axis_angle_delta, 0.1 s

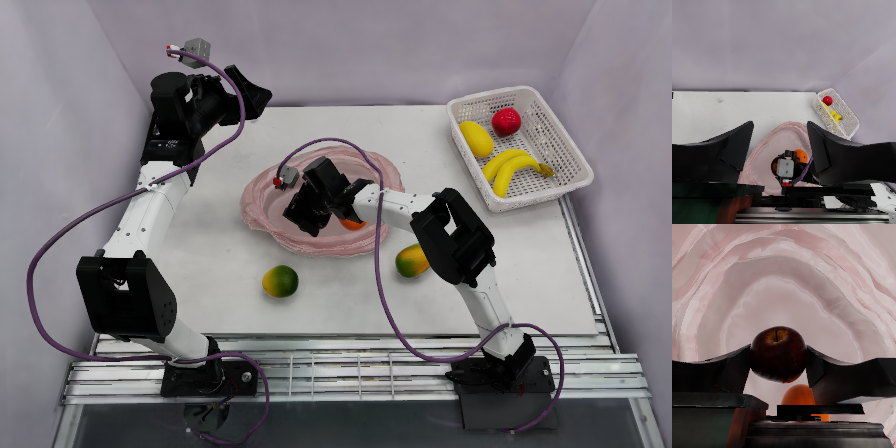R 388 107 41, 37 60 -71, 90 -41 12, 75. L 483 202 346, 89 -42 -15, -32 -84 43, 84. Camera -181 10 958, 51 3 -86, -1 -100 -3

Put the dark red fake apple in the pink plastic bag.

right position: 0.0 0.1 0.0; rotation: 0.98 0.16 -0.07 0.4; gripper: 8.4
left position: 0.0 0.0 0.0; rotation: 0.18 -0.91 -0.36 0.1
